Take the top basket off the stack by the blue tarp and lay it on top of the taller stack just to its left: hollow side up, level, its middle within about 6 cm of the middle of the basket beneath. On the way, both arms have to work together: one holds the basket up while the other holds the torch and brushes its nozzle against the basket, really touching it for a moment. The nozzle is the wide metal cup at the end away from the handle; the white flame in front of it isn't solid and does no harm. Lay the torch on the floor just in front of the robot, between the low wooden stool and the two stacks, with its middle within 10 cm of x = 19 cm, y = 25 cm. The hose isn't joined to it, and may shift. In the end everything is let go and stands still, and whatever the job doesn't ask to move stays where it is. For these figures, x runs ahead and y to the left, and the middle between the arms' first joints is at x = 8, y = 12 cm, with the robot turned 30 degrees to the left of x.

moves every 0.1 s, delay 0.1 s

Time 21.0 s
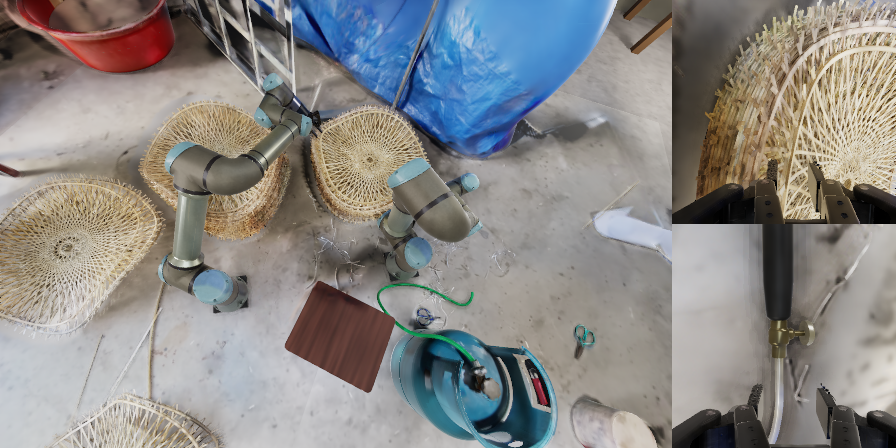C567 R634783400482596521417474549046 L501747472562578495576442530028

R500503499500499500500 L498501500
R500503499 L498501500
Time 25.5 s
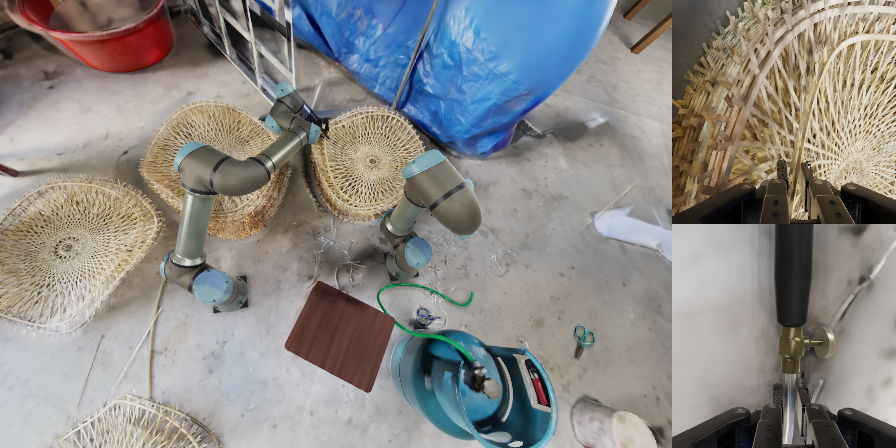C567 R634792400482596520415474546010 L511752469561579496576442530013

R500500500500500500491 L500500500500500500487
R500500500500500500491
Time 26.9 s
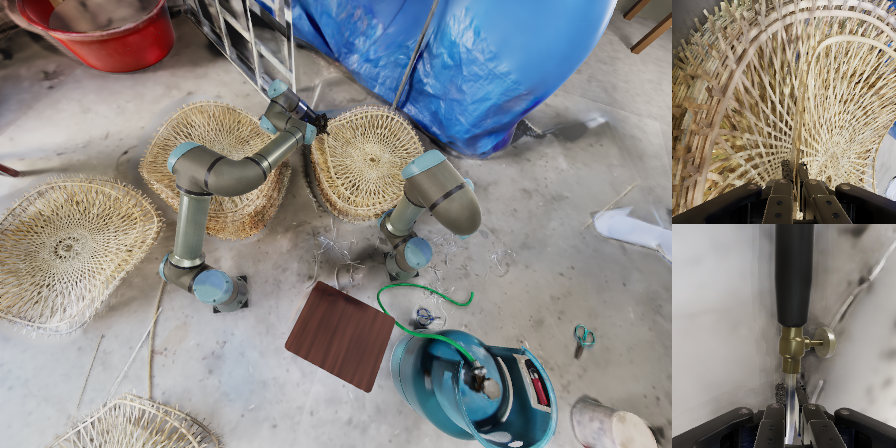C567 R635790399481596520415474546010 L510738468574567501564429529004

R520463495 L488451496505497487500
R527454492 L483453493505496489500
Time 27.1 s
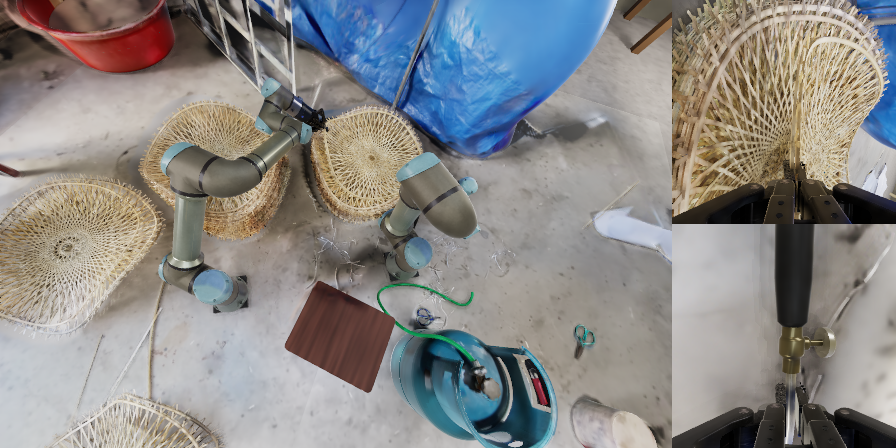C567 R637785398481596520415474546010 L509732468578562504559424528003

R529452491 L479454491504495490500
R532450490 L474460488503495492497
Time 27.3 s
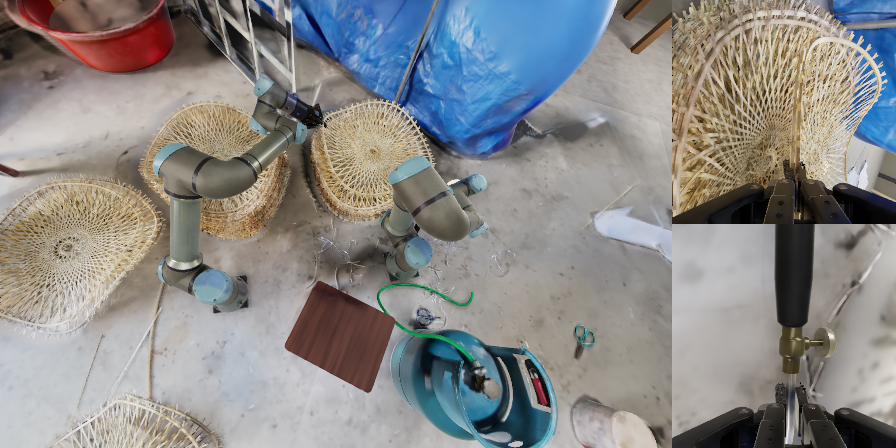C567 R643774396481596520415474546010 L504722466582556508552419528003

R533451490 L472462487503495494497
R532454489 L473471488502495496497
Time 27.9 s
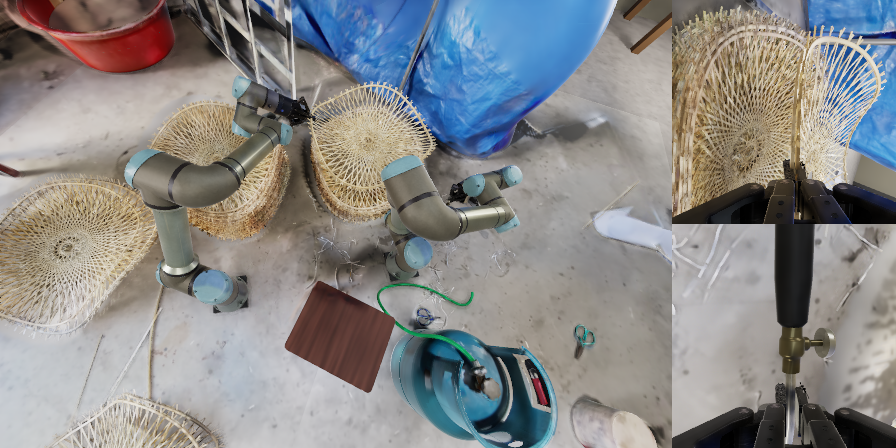C567 R657756391482596520415474546010 L493712461584552515546417530003

R504494499 L497496498
R501498500 L499497501
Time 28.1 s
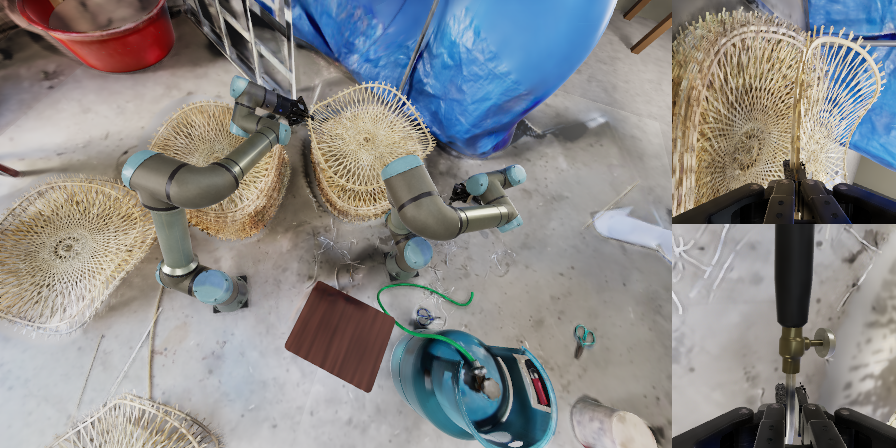C567 R657755391481596520415474546010 L493711461584552515546417530003

R501498501 L499498500
R501498501 L499498500
R501498501 L499498500
L499498500
L500498500
hold
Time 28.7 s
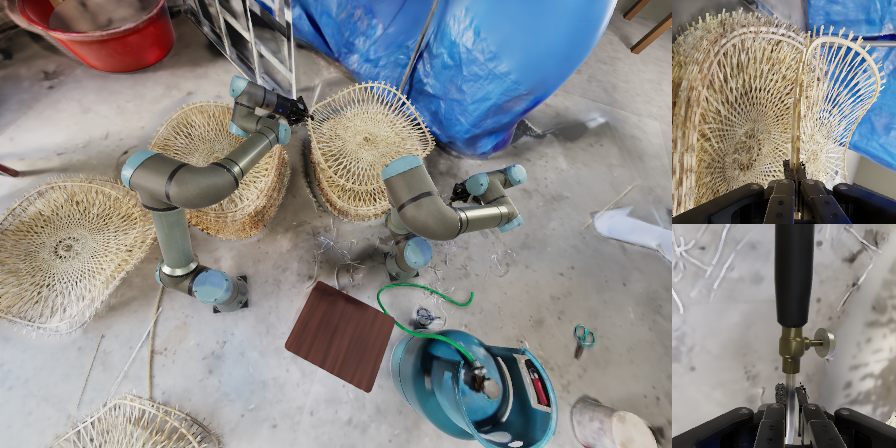C567 R657755391482596520415474546010 L493711461584552515546417530003

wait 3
L496498497
L491497493500499500497
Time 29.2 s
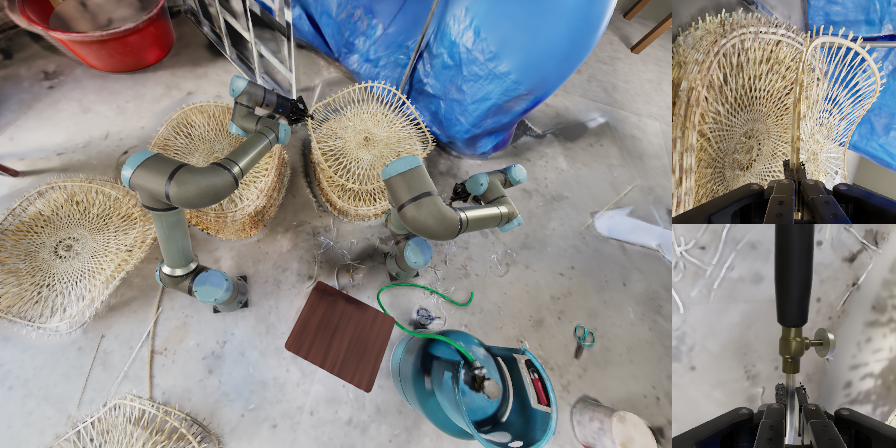C567 R657754391482596520415474546010 L493711461584552515546416530003

L480496485500498500497
L473495479501497500497
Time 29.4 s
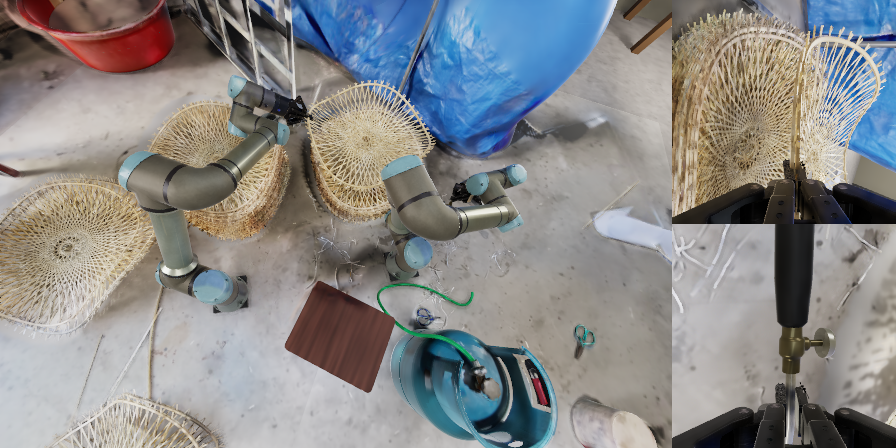C567 R657754391482596520415474546010 L490710459584552516546416530003

L462493471501496500497
L457491466501495500497
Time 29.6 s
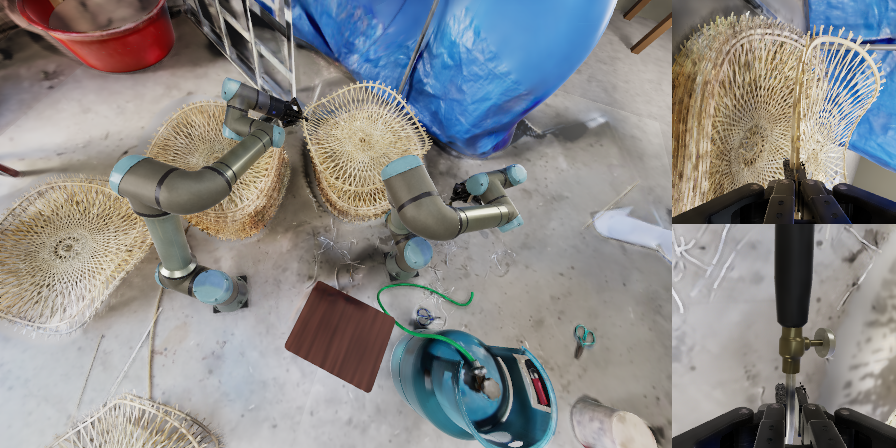C567 R657754391482596520415474546010 L484709454584552518545416530003

R496496502498496499491 L451491462500494501497
R492491504496492497491 L450491462500494501497
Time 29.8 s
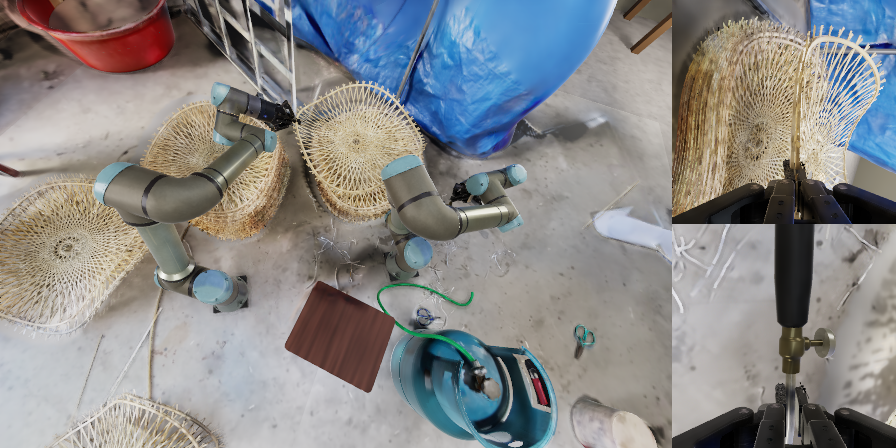C567 R657754392482597519414476545010 L473706446582552522544416532003

R480478509493482494491 L448492462500493501497
R472468512491475491491 L448493462500493500497
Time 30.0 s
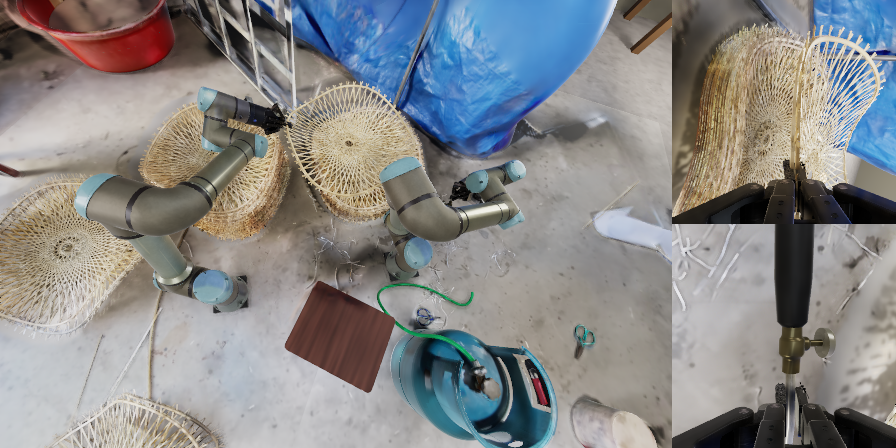C567 R655751392483598514411479540010 L466705441581553525544417534003

R459452516490467489491 L448494462500493500497
R452445517490464488491 L447494463500493500497
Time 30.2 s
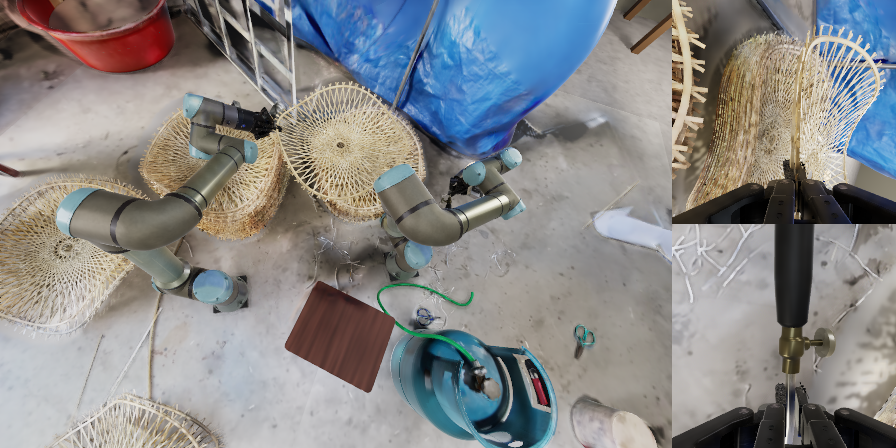C567 R646741396490599503402489517010 L454703432580552529542416536003

R444441515493464491491 L446495464500492500497
R442443513495466495491 L446496465500492500497
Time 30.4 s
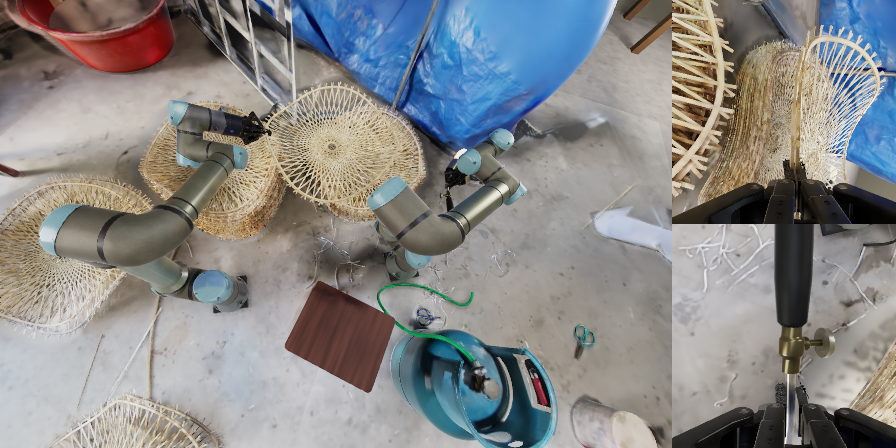C567 R638733399495600497400495500010 L446702428579552532540416537003

R439445509497468500491 L445497466500492500497
R437446508497469502491 L444497467500492500497
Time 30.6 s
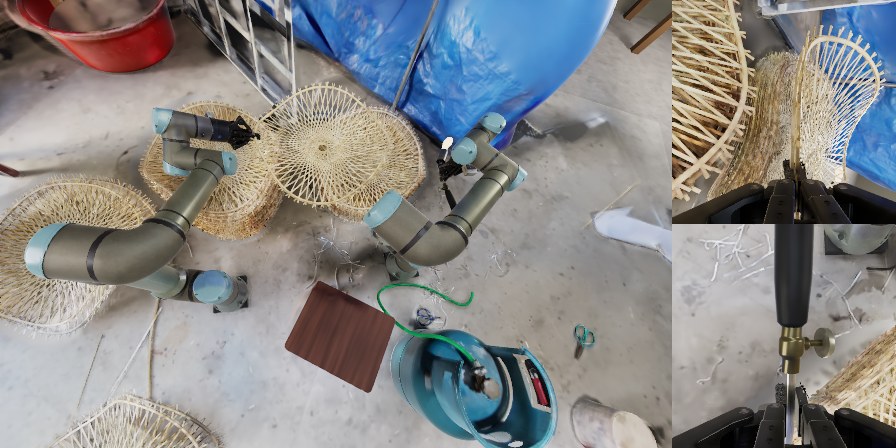C567 R627723401496600494402495480010 L437702422577552536538416539003

R434449504497469505491 L443498468500491500497
R433450503497469506491 L443499469500491500497
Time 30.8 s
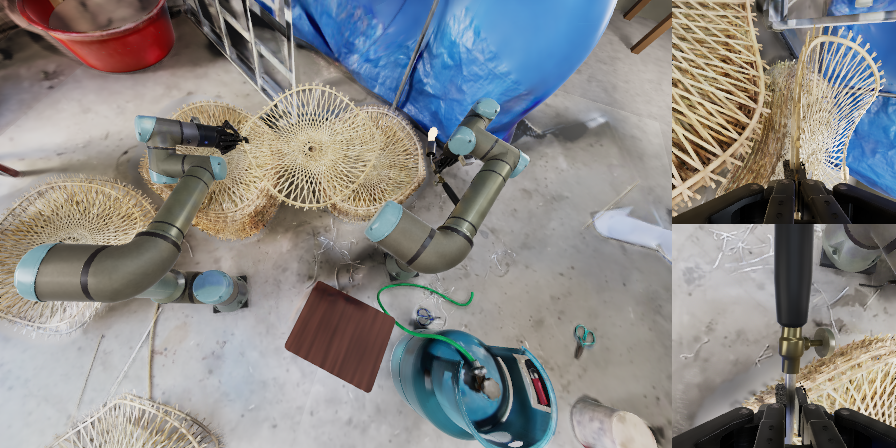C567 R616713402495600492408493462010 L426701416575552541536416541003

R432452501497467507491 L442500471500491500497
R432452500497465506491 L441500472500491500497
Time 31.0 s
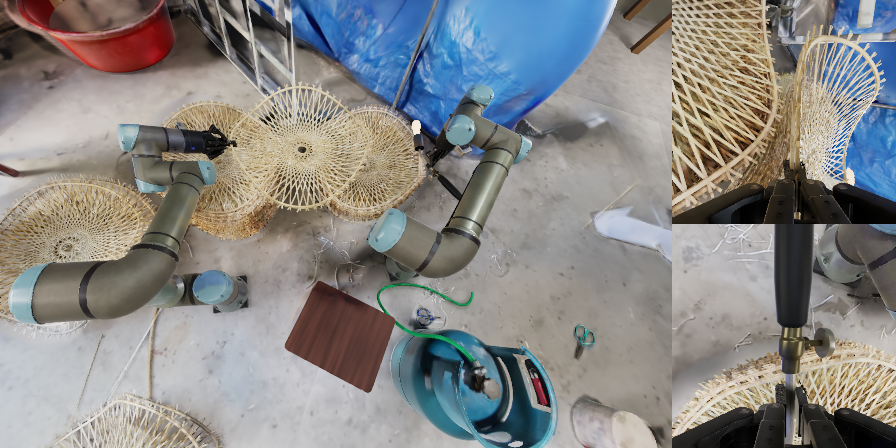C567 R603704402493599489418488444010 L416701411572552545534416543003

R432454497497464505491 L442501476500490500497
R431454496497463505491 L442501478500490500497
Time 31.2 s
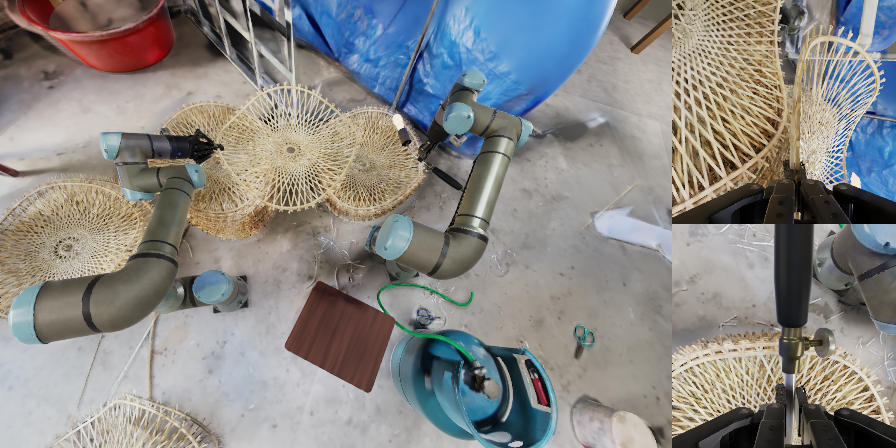C567 R591695402493599486433484427010 L405700407569552549531416545003

R429457492497462504491 L449502483500492500497
R429459490496461504491 L455502486500493500497
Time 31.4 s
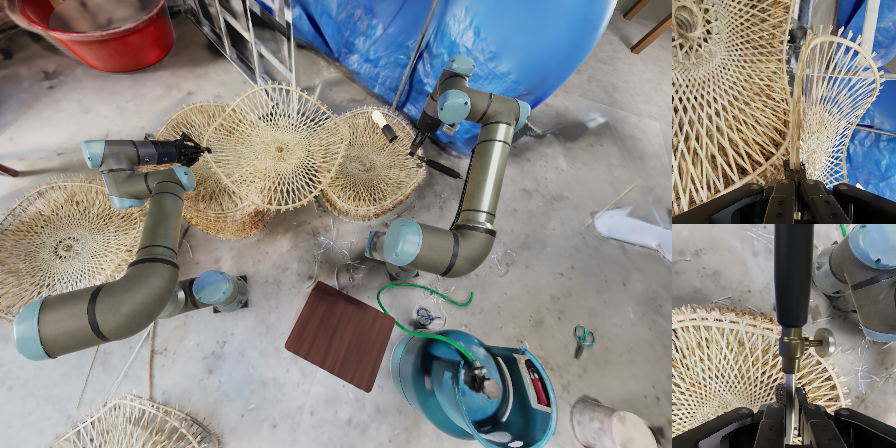C567 R575685401494598482458481411010 L393701403566552554528416547003

R427464486496461503491 L469501492500495500497
R426467485496461503491 L477501495500496500497
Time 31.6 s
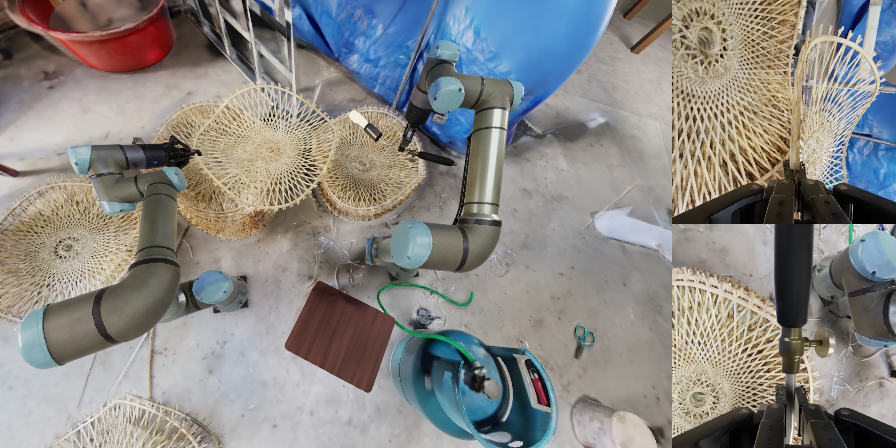C567 R562678399497598478481478404010 L387701402564553556527416548003

R425481487496466502491 L490500498
R427492490497471501491 L496501500
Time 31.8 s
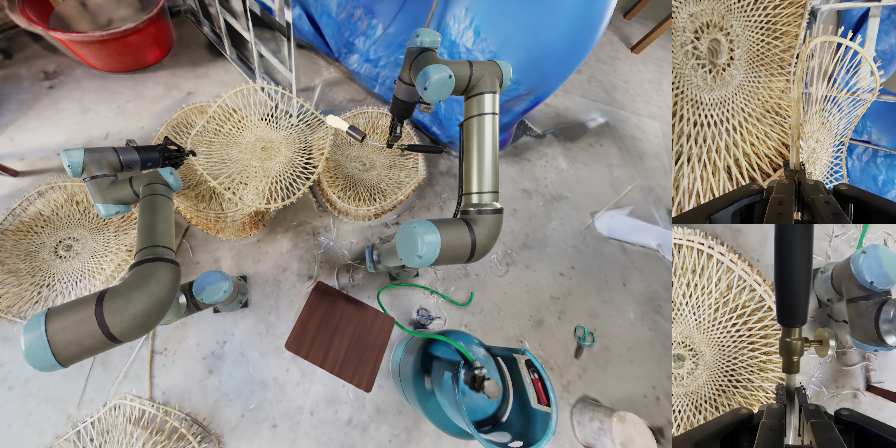C567 R552675397500597477498477403010 L386701401563553557526416548003

R441511498498483500491
R453521503499491501491
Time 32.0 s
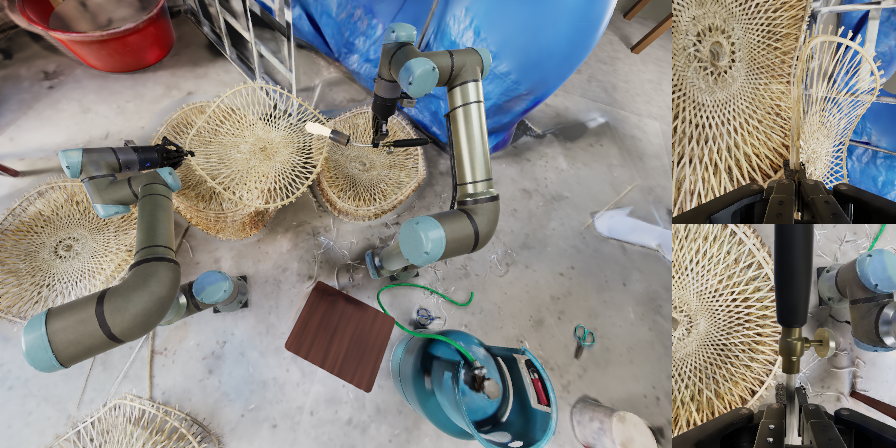C567 R538676396503597476512475404010 L386701401563552557526416548003

R473527507
R482524505
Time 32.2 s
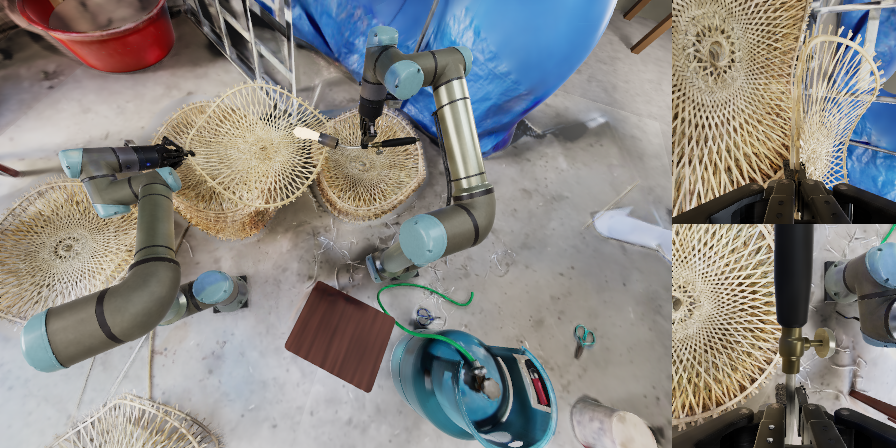C567 R533681398503597475513475404010 L386701401563552557526416548003

R496521502
R501521499
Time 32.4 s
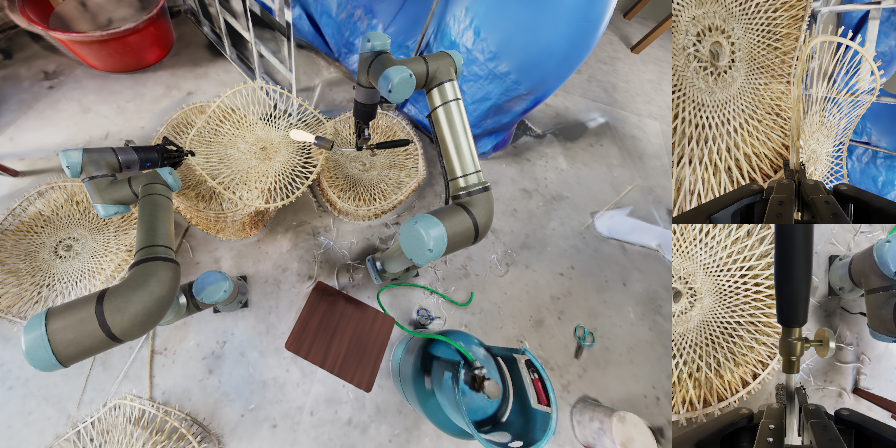C567 R532685398503597475513475404010 L386701401563552557526416548003

R510516496
R515510494
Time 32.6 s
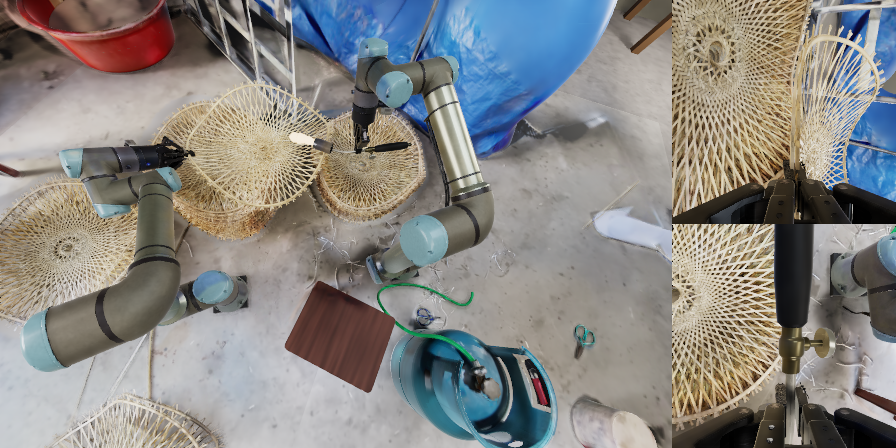C567 R533687397503597475513475404010 L386701401563552557526416548003

R518504493
R517501493
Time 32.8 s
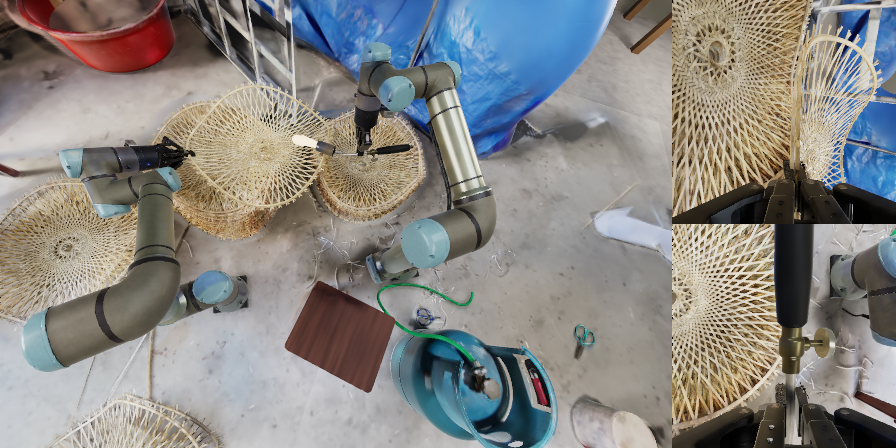C567 R536688396503597475513475404010 L386701401563552557526416548003

R511500496
R505500498
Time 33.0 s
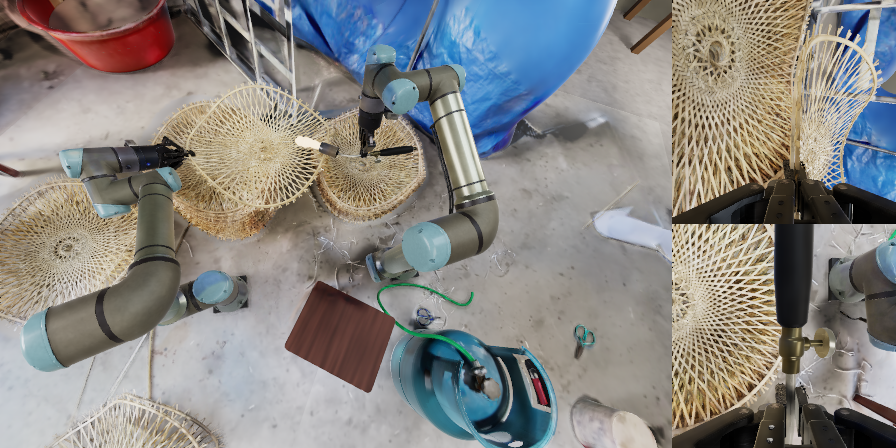C567 R539687395503597475513475404010 L386701401563552557526416548003

hold
hold
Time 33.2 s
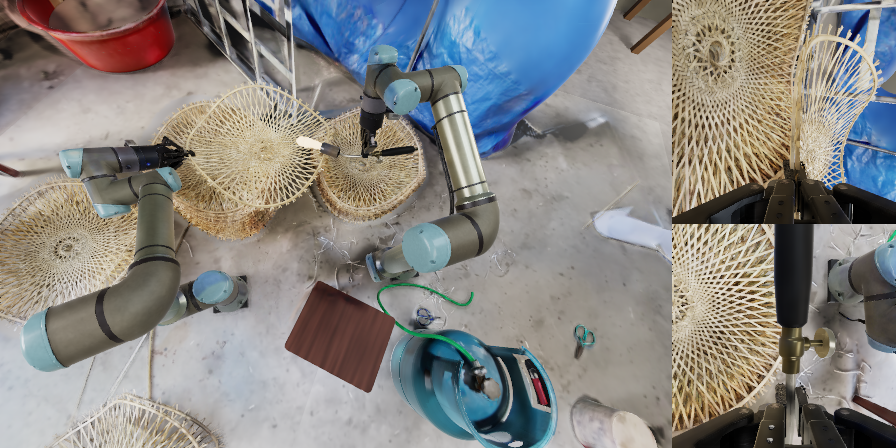C567 R539688395503597475513475404010 L386701401563552557526416548003

R507499498
R513496496
R521492491500498499491
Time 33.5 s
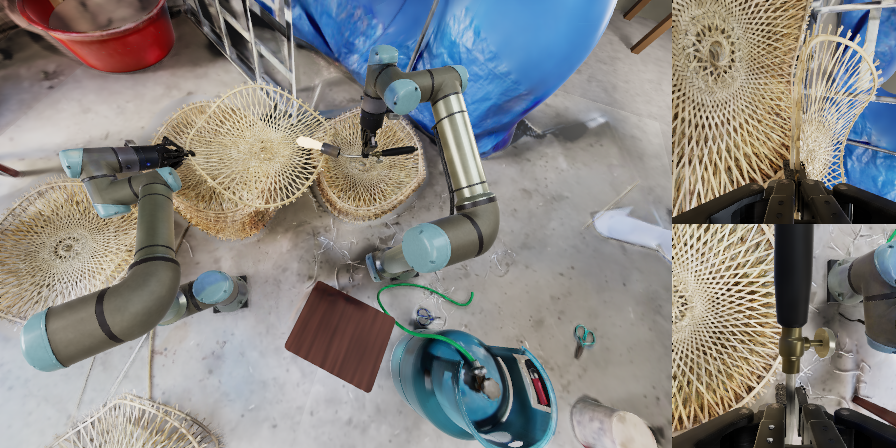C567 R541687394503597475513475404010 L386701401563552557526416548003

R524490487500496499491
R518495482501488499491 L496500500
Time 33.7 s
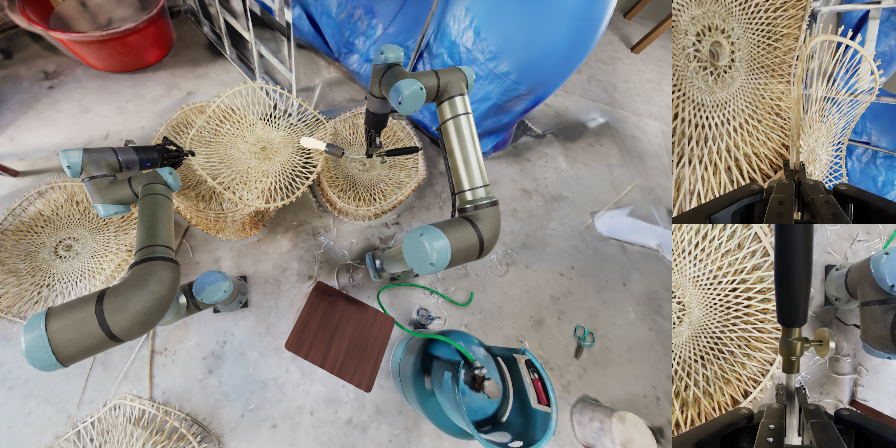C567 R546685391505597475517475405010 L386701401563552557526416548003

R509501479501482499491 L492500501
R487515474502470499491 L483500502500499500497
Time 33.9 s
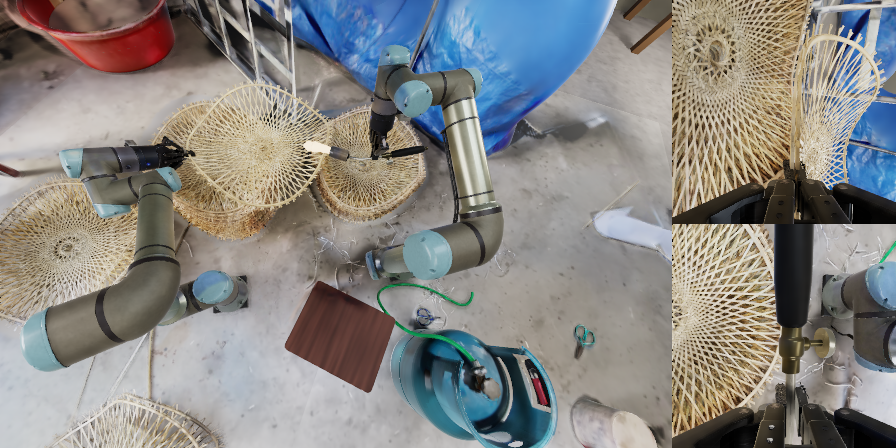C567 R547685389507597477525476406010 L385701402564552557526416548003

R473524471502463498491 L478500503
R458534467502457498491 L469501504500497500497
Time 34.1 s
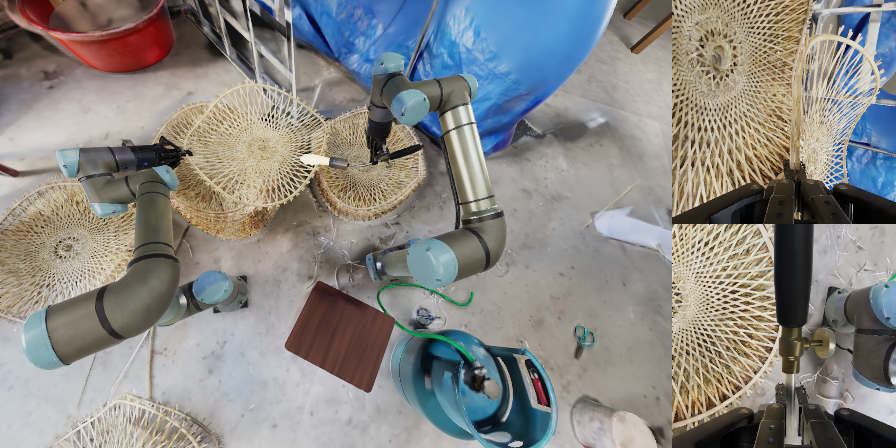C567 R543689384513597480544477413010 L381701402563552557526416548003

R454537466502457498491 L464501505
R451542464502458499491 L458502505500497500497
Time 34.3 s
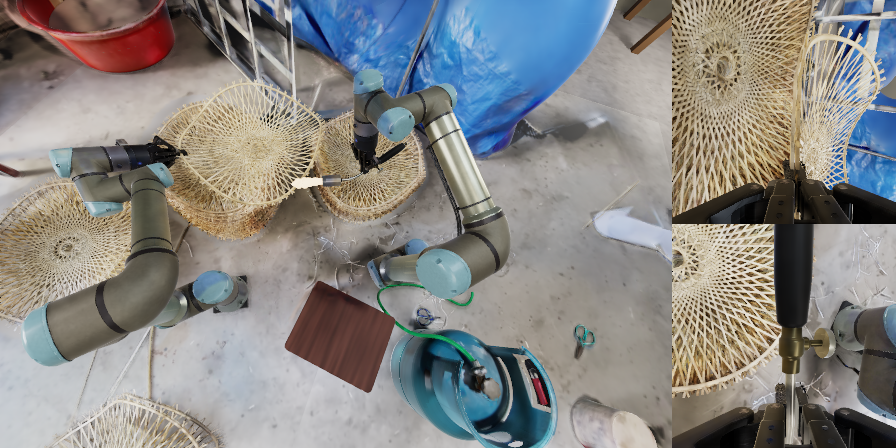C567 R535695378519597486565477428010 L375702403562552558525416549003

R451544463501460499491 L456503506500497500497
R453546462500464499491 L455505506500496501497
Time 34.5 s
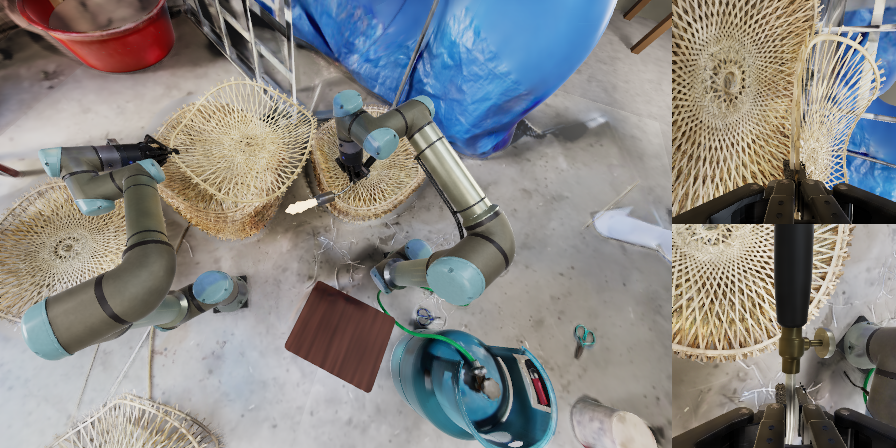C567 R523704370523597494584477451010 L365702404561553560524416550003

R454547462500466499491 L455505506500497501497
R456551464499470499491 L456507505500497501497
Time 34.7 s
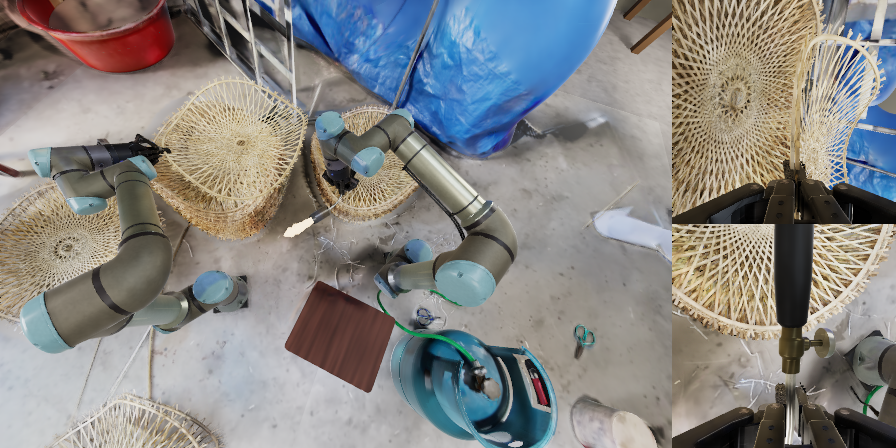C567 R517711365524597497591477465010 L359703405559553561523417550003

R456553466498472499491 L456509505
R458557469496477498491 L457512506500497500497
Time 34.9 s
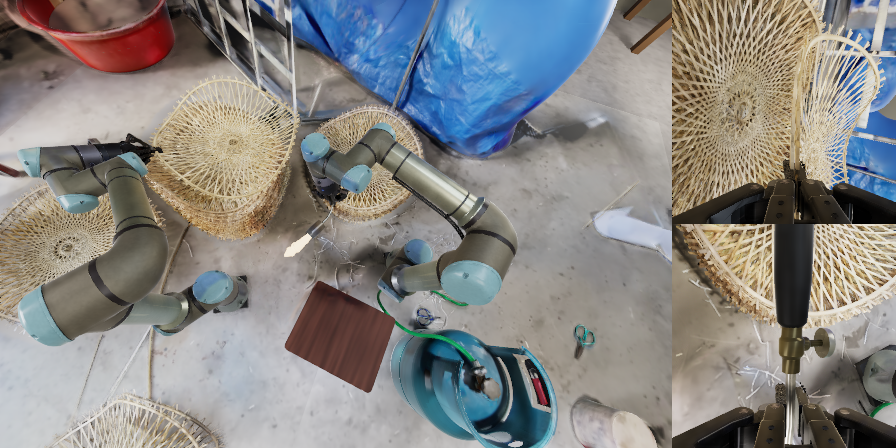C567 R509720359524597501595476482010 L352705406558553561523417551003

R460559471495480499491 L457513506500497501497
R463563476494485499491 L460518505499496501497
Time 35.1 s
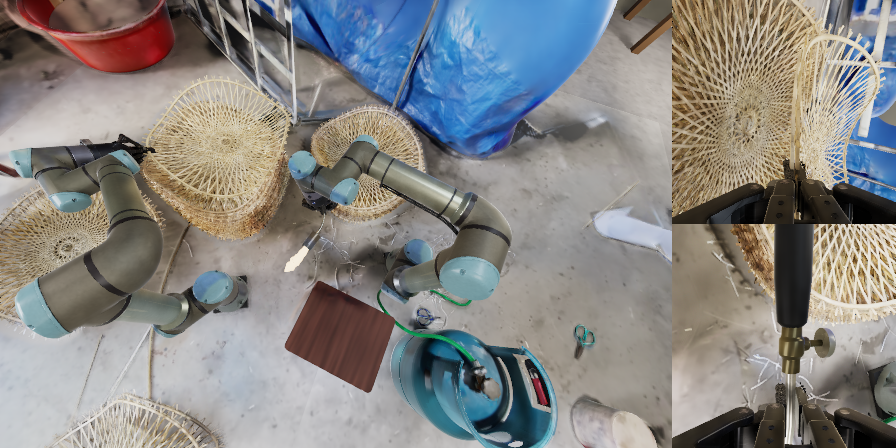C567 R500733353525597501597475498010 L342708408557553563522417551003

R465565479494487499491 L461522505500497501497
R470570483494490498491 L467530504499498501497
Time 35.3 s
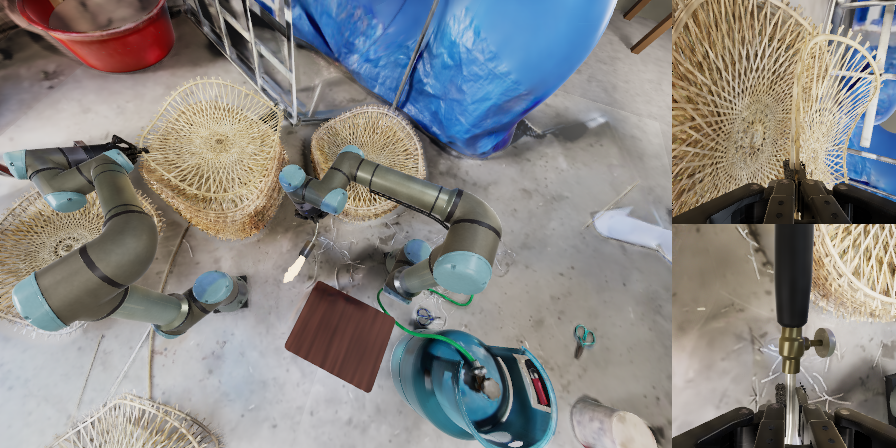C567 R495741350525597500597475505010 L337711409556554563521417552003

R474571485494492498491 L471533504
R482574488495495499491 L481535502499499502497
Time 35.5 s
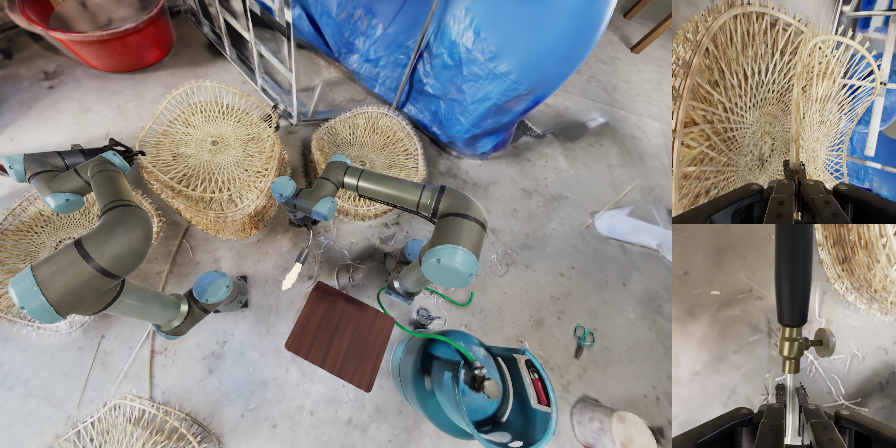C567 R490754347526596498596474511010 L332717410555554563521418552003

R486575490496496499491 L486535501
R494570493498498500491 L494531500
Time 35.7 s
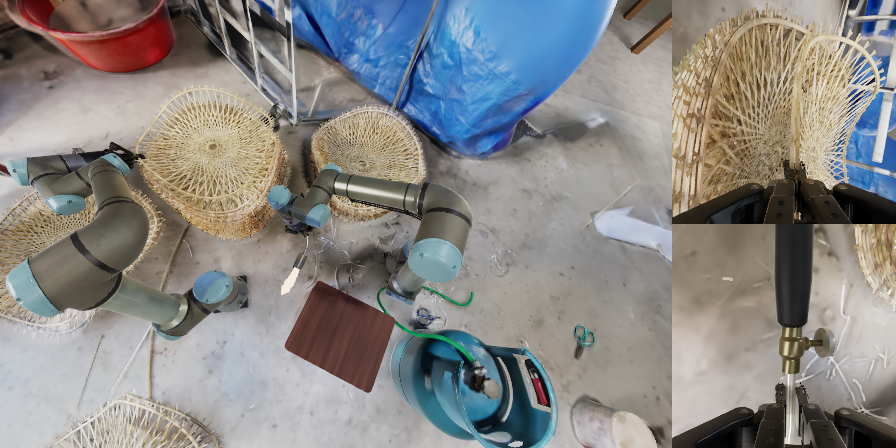C567 R487767345526596496596475514010 L330723410554555564522418553003

R497564496 L496526500
R501547497 L498521500
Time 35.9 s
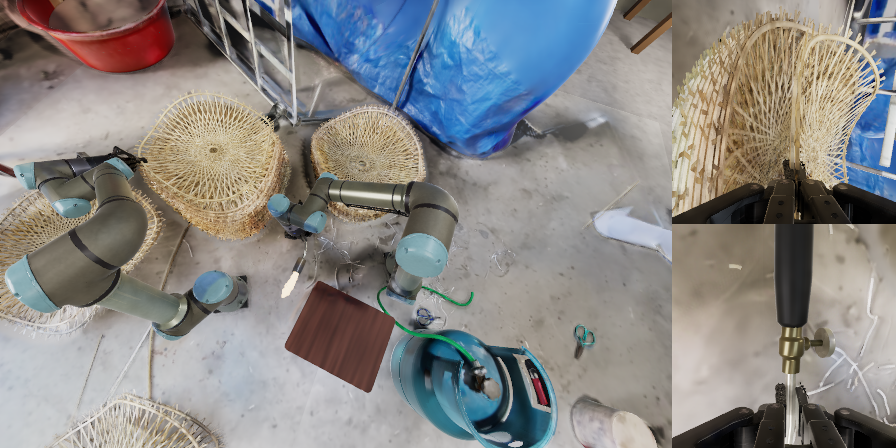C567 R486779345526596496596475515010 L329728410554555564522418553003

R502535498 L498518499
R502522499 L499515499
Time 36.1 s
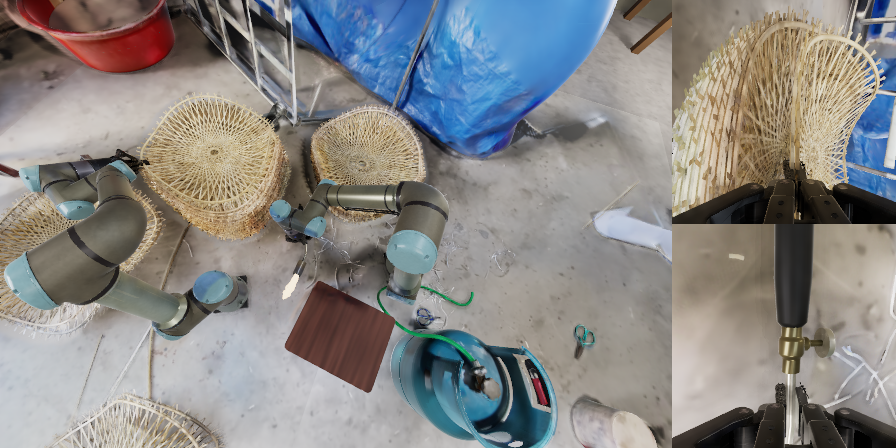C567 R486786344526596496596475515010 L329732410554555564522418553003

R502520499 L499512499
R501512499 L500507500
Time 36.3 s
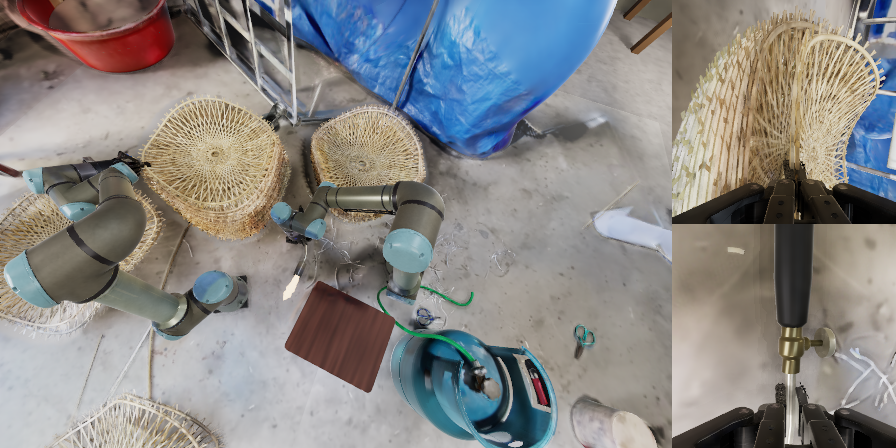C567 R486789344526596496596475515010 L329734410554555564522418553003

R502506499 L499504500
R501502500
